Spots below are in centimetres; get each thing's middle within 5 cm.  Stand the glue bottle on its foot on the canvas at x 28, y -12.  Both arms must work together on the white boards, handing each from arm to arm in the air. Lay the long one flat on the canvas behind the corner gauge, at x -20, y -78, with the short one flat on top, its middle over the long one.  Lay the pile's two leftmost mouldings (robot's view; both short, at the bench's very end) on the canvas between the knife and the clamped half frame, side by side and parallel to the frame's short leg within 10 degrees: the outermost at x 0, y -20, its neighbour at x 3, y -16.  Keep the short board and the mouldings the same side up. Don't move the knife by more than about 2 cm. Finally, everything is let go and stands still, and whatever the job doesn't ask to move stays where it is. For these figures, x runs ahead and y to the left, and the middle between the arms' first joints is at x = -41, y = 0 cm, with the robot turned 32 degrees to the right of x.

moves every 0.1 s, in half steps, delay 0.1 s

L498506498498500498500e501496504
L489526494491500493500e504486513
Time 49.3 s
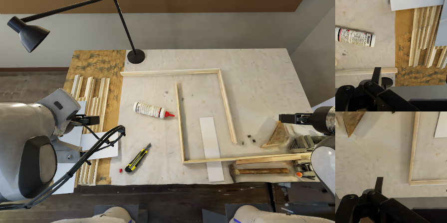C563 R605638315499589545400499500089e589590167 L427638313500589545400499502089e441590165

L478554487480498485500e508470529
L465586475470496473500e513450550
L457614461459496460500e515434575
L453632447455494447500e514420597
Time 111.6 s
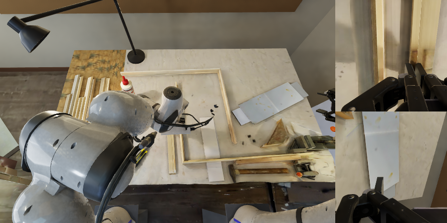C563 R675683357471567568473426562089e608574261 L505727339502600499400502495014e457580270

L410422479501500504506
L367402468500500500500
L338390460
L311398454499500494500
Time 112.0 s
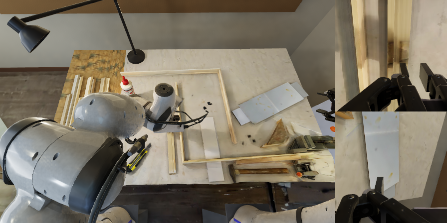C563 R675683357471567568473426562089e608574261 L494720340502600500400502495024e453575264

L301408449499500492500
L298426446499502490500
L302438447500502488500
L307450449498502486500
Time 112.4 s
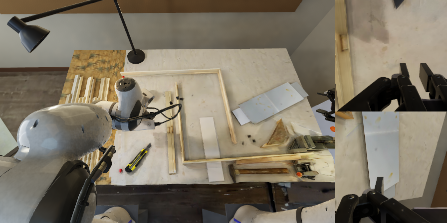C563 R675683357471567568473426562089e608574261 L460708337507600501400507494024e444568248

L313458454498504486500
L316466459498504484500
L321472466498504484500
L323478470498502484506
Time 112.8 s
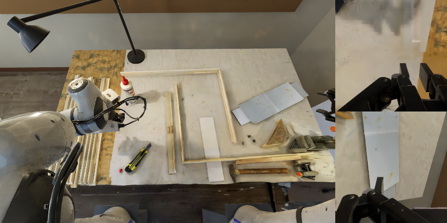C563 R675683357471567568473426562089e608574261 L432704333512599501401512494024e438566242

L325482478499502482506
L324488486499504482507
L321498494499504480500
L322510500497504479500
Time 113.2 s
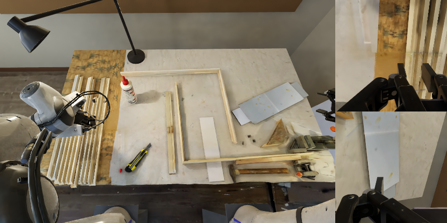C563 R675683357471567568473426562089e608574261 L403701329518598502402518494031e432566242

L321520506497504479500
L331528511497504479500
L340534515497504479500
L362540520497504479500
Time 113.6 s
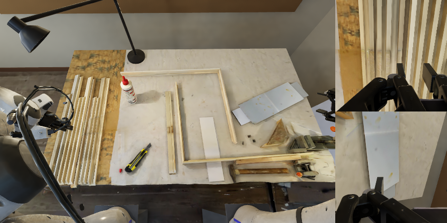C563 R675683357471567568473426562089e608574261 L375703327525597503403525495032e424571252

L379544523497504479500
L409546527498504484500
L429546528498504486500
L454540526498504488500
